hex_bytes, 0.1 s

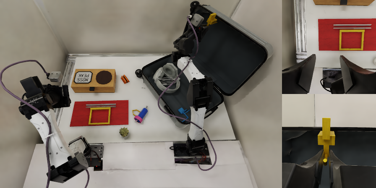R 356 505 723, 78 -41 48, 52 -1 -85, 10. L -371 672 364, -4 74 67, 100 1 5, 51. Camera 950, 1 86 52, 100 -2 0

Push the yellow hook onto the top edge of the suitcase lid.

7F88027FE800800800FFF800800800800800800675
